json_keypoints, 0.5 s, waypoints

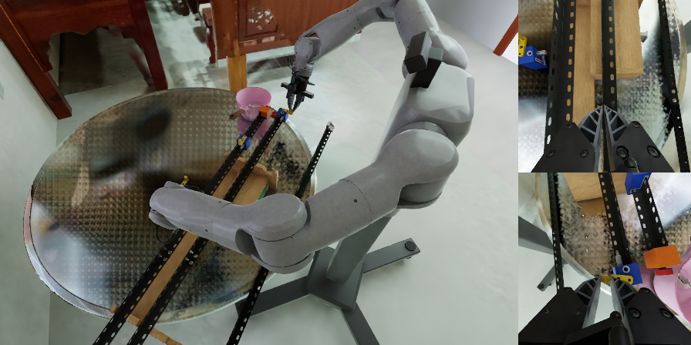R 406 -293 143, 7 34 -94, 98 -20 0, 11. L 461 317 107, 0 -31 -95, -100 1 0, 2. Camera 120 640 940, 26 -56 -78, -91 -42 0
{"right": {"points": [397.7, -333.7, 256.0, 390.5, -289.8, 143.5, 420.8, -295.9, 143.4]}, "left": {"points": [461.4, 354.2, 221.1, 450.1, 316.9, 107.1, 472.1, 316.7, 107.1]}}

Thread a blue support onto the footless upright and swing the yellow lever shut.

{"right": {"points": [398.6, -327.8, 256.7, 396.8, -284.8, 144.3, 416.4, -288.7, 144.2]}, "left": {"points": [461.5, 354.2, 221.1, 451.1, 316.9, 107.1, 471.1, 316.7, 107.1]}}
